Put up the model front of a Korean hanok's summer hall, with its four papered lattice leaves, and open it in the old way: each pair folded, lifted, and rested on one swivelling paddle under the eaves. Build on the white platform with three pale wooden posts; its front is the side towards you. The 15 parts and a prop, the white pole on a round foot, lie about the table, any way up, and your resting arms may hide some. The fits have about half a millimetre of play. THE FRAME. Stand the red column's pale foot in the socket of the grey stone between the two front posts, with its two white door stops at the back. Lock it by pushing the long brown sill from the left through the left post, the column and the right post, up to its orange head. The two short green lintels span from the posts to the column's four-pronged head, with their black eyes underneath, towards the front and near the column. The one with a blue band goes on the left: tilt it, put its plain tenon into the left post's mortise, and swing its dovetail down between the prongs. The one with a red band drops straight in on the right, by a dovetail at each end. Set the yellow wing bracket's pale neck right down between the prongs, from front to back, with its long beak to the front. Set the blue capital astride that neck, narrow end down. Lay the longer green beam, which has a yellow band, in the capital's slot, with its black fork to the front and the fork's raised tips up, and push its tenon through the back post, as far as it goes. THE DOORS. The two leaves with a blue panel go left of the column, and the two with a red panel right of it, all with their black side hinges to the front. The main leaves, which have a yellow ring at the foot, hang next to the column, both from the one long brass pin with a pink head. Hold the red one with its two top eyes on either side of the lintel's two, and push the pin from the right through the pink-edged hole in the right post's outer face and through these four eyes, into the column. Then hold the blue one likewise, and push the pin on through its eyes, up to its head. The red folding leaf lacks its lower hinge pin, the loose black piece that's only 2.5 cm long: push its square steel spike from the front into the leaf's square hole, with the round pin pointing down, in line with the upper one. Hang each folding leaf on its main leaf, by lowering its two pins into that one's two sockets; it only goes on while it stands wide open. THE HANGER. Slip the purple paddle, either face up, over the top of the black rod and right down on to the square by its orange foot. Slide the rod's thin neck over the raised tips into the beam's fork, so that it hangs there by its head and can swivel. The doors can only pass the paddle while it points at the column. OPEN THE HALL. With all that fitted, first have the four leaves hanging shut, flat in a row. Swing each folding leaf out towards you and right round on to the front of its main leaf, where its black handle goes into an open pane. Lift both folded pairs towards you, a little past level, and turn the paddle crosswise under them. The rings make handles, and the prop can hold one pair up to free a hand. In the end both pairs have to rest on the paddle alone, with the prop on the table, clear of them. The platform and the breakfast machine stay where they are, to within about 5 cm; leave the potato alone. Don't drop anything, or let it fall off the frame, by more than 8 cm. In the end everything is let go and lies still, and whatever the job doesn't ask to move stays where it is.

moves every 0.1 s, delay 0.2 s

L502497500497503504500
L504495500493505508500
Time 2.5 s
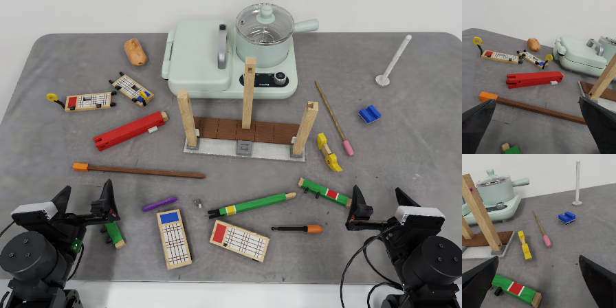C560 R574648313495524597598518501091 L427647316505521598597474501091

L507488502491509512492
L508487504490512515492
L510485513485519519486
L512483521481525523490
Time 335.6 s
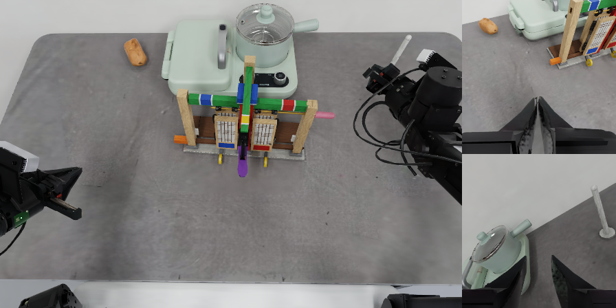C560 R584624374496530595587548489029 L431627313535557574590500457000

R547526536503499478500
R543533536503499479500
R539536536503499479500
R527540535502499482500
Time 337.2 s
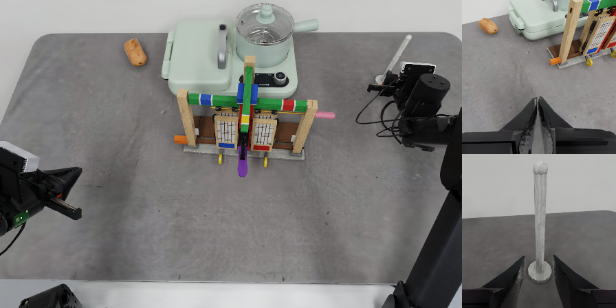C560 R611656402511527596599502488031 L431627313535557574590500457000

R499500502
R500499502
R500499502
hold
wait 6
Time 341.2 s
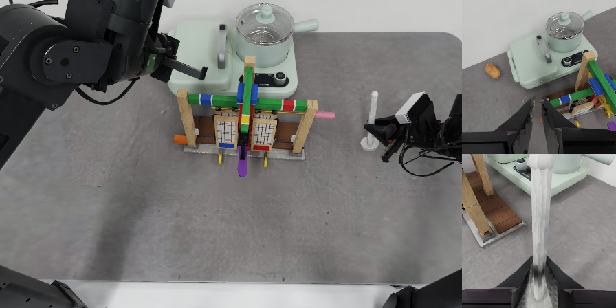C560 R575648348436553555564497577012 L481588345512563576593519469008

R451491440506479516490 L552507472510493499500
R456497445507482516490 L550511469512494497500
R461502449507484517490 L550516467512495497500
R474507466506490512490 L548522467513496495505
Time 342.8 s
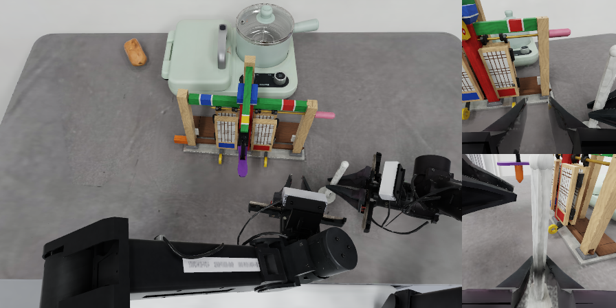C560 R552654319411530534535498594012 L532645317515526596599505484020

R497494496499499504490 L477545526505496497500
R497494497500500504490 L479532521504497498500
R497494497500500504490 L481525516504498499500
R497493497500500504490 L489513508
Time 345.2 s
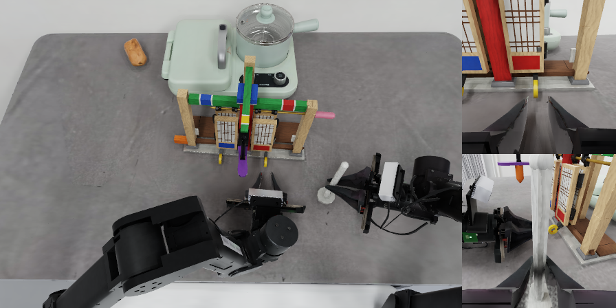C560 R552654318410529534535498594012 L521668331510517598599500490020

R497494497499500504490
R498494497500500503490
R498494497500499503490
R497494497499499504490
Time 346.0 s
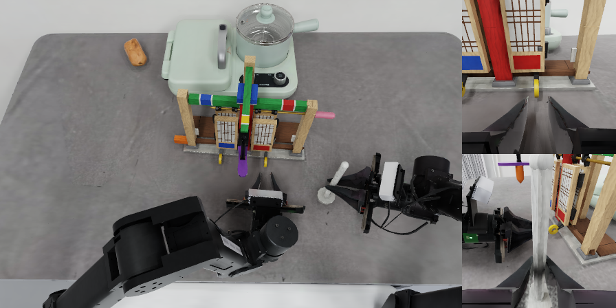C560 R552654318410529534535498594012 L521668331510517598600500490020

R497495496499499504490
R497495496499499504490
R498494497500499503490
R498493497500500503490
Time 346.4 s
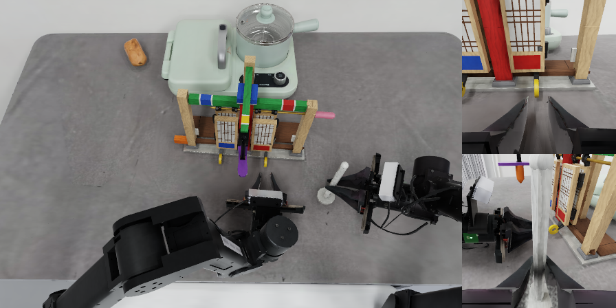C560 R551654318410529533535499594012 L521668331510517598600500490020

R498493498499500504490
R497494498499500504490
R497495497499500504490
R497494497499499504490
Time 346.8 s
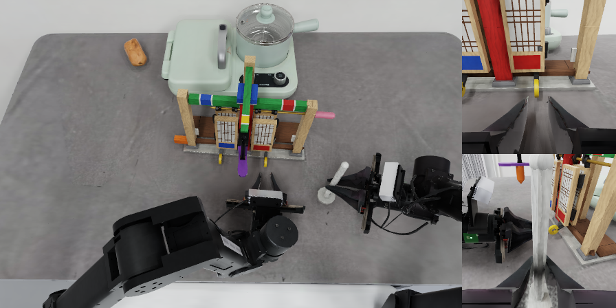C560 R552654318410529534535499594012 L521668331510517598600500490020

R497494496499499504490
R497494496499499504490
R497494497500500503490
R497493497500500503490
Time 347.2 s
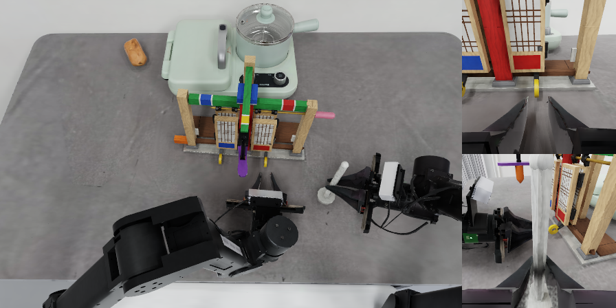C560 R552654318410529533535499594012 L521668331510517598600500490020

R497494497500499503490
R497495496499499504490
R497495496499499504490
R497494497499499504490
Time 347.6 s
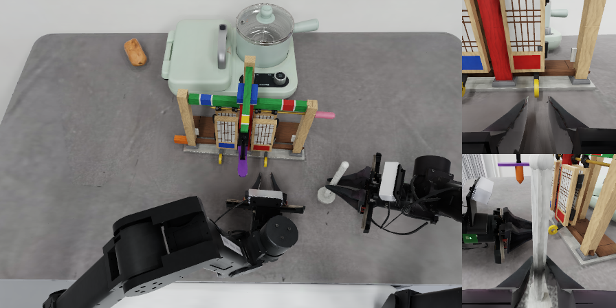C560 R552654318410529534535499594012 L521668331510517598600500490020

R498494497499500504490
R498493497500500503490
R497493497500500503490
R497494497499499504490
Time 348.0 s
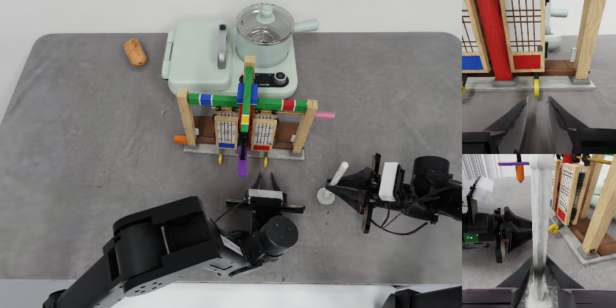C560 R552654318410529534535499594012 L521668331510517598600500490020

R497495497499499504490
R497494497499499504490
R497493497500500503490
R497493497500500503490
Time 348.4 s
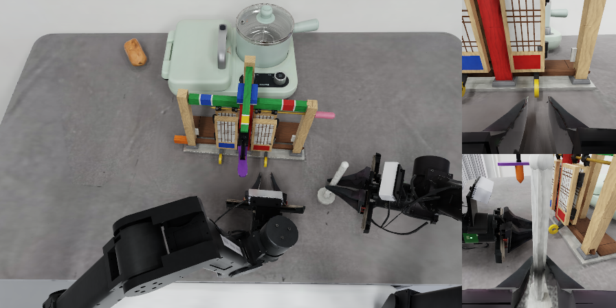C560 R552654318410529533535499594012 L521668331510517598600500490020

R497494497500499503490 L500501508
R497495496499499504490 L501503515
R497495496499499504490 L502503519
R497494497500499503490 L504501518
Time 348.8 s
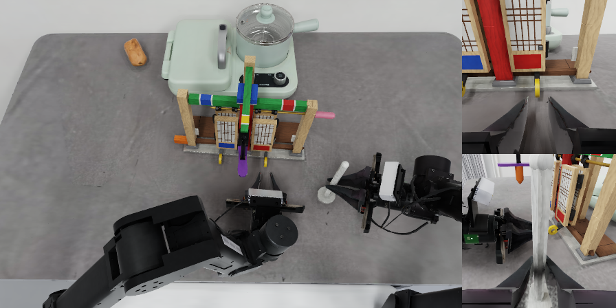C560 R552654318410529534535499594012 L521669332509517598600501491020

R497494497500500503490 L504500516
R498494497500500504490 L504500516
R498494497499499504490 L503500510500500499479
R497495497499499504490 L503499505500500499479
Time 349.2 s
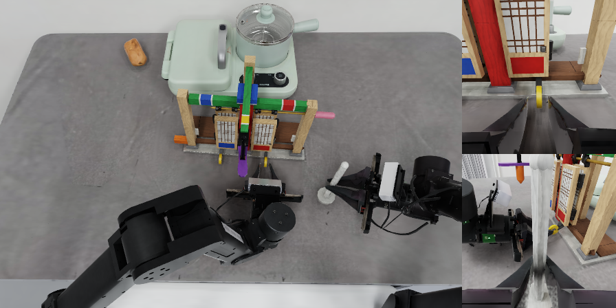C560 R552654318410529534535498594012 L521670339508517598600501491020

R497494497499499503490 L503499501500501499491
R497494497500500503490 L502499501500501499495
R497494497500500503490 L502499501500501499495
R497494497499500503490 L502499501500501499495
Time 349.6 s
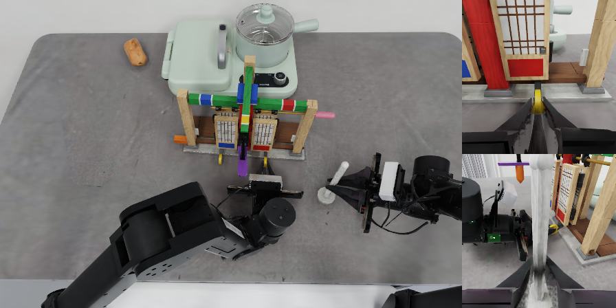C560 R552654318410529533535499594012 L521670340508517598600501491005

R497495496499499504490 L501494488
R497495496499499504490 L500489475499501499495
R497494496499499504490 L499481465498500500495
R497493497500500503490 L498477463496500500495
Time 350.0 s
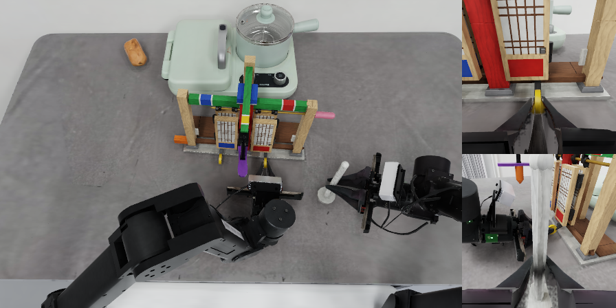C560 R552654318410529534535499594012 L521669338509518598600501491005

R497493497500500503490 L498472465495500500495
R497494497500499503490 L498469468494500499495
R497495497499499504490 L498465472492500500495
R497495497499499504490 L497462475490500500495
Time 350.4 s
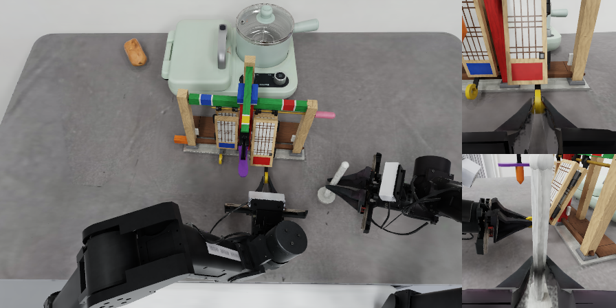C560 R552653318410529534535498594012 L520661324509522597600501491005

R497494497499499503490 L497459480488500500495
R497494497500499503490 L497458484487500500495
R497494497500500503490 L498457489486500500495
R498494497500500503490 L498454493485499500495
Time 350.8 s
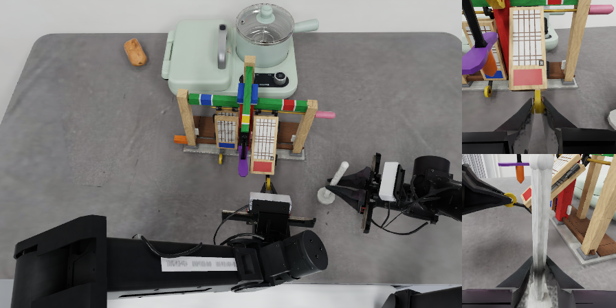C560 R552654318410529533535499594012 L519646314509537593600501490005

R498494497499499503490 L497453498483499500495
R497495497499499504490 L497454502482500501495
R497495497499500504490 L497456507480500501495
R497495497500500503490 L497458511479500501495
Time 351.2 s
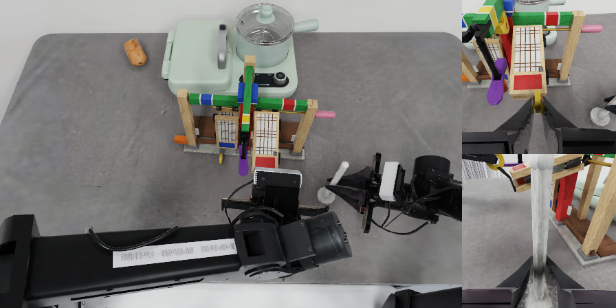C560 R552654318410529533534499594012 L520631312508553584600501490005

R497494496499500503490 L497468511480500502495
R497494496499499504490 L497475511483500502495
R497495496499499504490 L497488506490500502495
R497495497499499504490 L497496502496500502495
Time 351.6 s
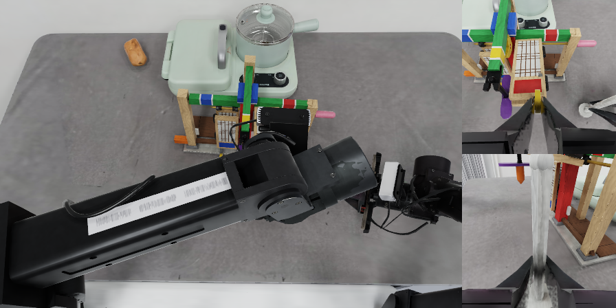C560 R552654318410529534535498594012 L520615317507572569600499491005

R498494497500499503490 L497499501
R498493497500499503490 L498497502
R498493497500500503490 L498497502
R498494498499500503490 L497497502
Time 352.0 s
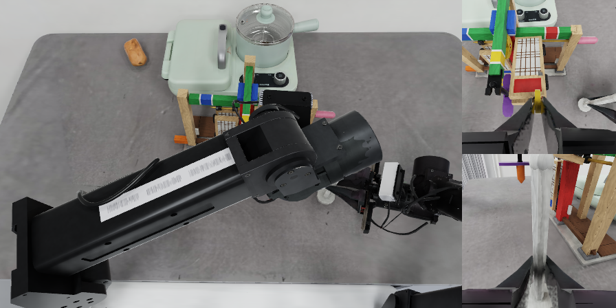C560 R551654318410529533534499594012 L520614317506577563600500490005

R498494498499500504490 L497497502
R497495497499500504490 L498496502
R497495497499500504490 L498495503
R497494497499500504490 L498495503
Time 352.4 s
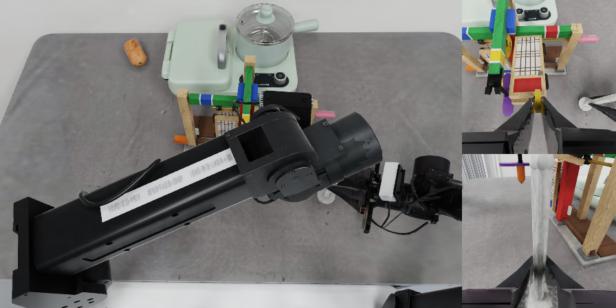C560 R552654318410529533535498594012 L520614317506577563600500490005

R497494496499499503490 L498496503
R497494496499499503490 L498496503
R497494496499499503490 L498496503
R498494497500500503490 L498496503
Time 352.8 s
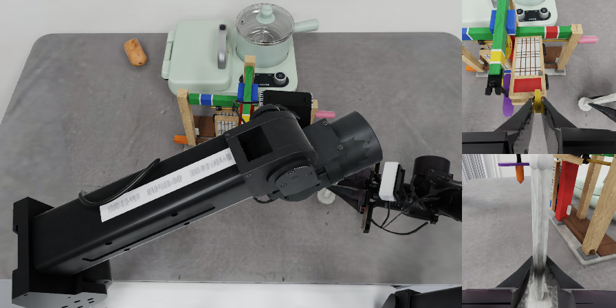C560 R552654318410529533535499594012 L520614317506577563600500490005

R498494498500500503490 L498496503
R487487497499499502490 L498496503
R477481496498498501490 L498496503
R461488499498498500490 L498497502
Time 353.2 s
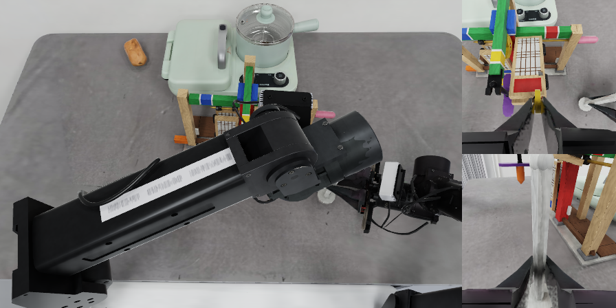C560 R551653318410529534535499594012 L520614317506577563600500490005

R451501502497500500490 L498498502
R455509502498503502490 L498498502
R465511501500504506490 L498498502
R473508501500503506490 L498498502
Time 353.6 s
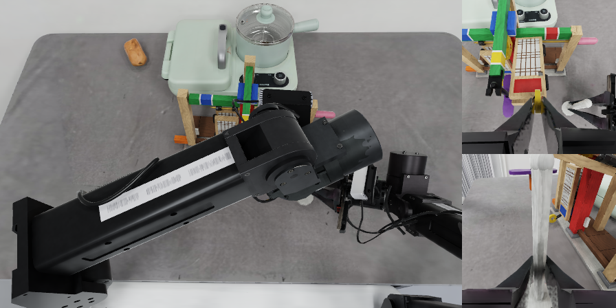C560 R536652317410531529531499595012 L520614317506577563600500490005

R476502504501502504490 L498498502
R477498507501502502490 L498498502
R477500506 L498498501
R482498506 L498498501
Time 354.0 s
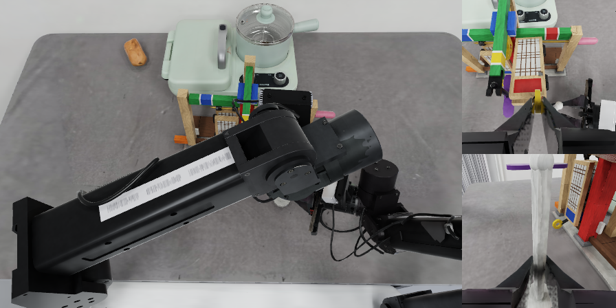C560 R524657318409528532533500594012 L520614317506577563600500490005

R486497506
R492497503
R495497501
R497497500
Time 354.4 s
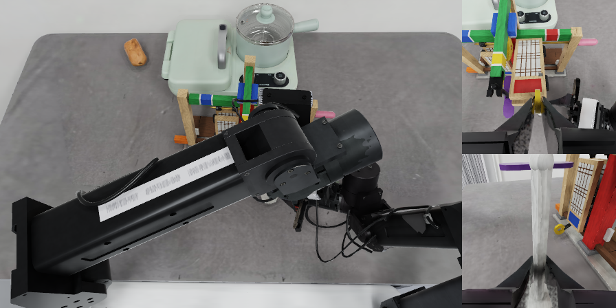C560 R519657320410528533534500594012 L520613317506577564600500490005

R497497500
R497497500
R497497500
R497497500
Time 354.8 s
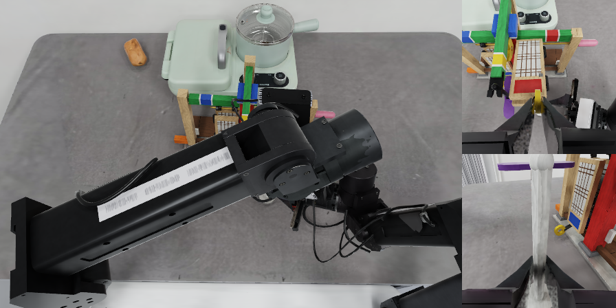C560 R518657320410528533534501594012 L520613318506576564600500491005

R497497500
R498497500
R499497500
R499497500
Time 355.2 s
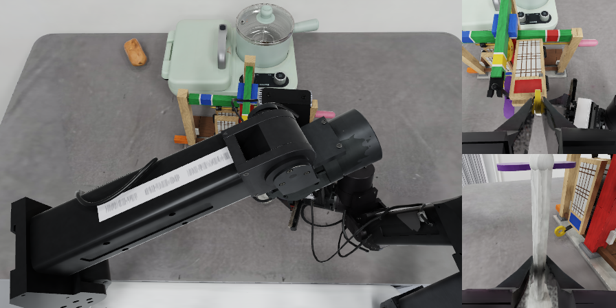C560 R517658321410528533534501594012 L520613318506576564600500491006

R499497500
R499497500
R499498499
R499498499
R500498499
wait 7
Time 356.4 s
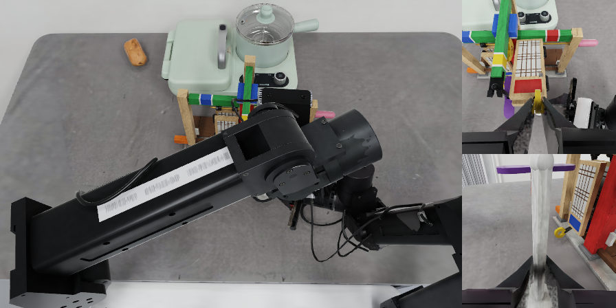C560 R517657321410527533534500594012 L519613318506576564600500491006

hold
R500504500 L500504499502500500495
R500509501 L500508497504500499495
R500508501 L501509497505499499495
R500503500 L501508498506499499495
L501508498507499499495
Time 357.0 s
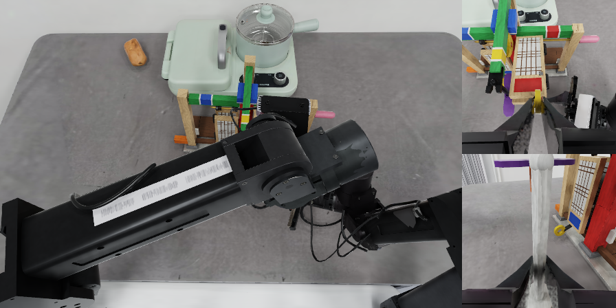C560 R517659321410527533535501594012 L519616316506575566599500490006

L500507499507499498495
L501507499507499498495
L501507499507499498495
L501503500505499499495
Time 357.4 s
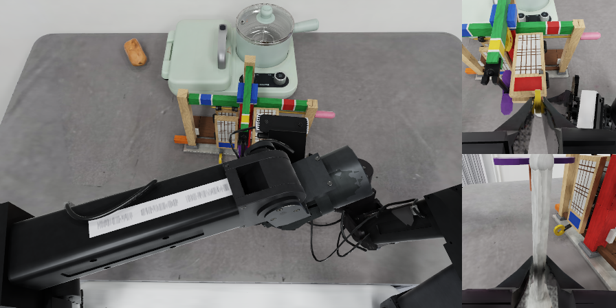C560 R517659321410527533535500594012 L519620314507570571599501490006

L502503500
L502503499
L501503500
L501503500
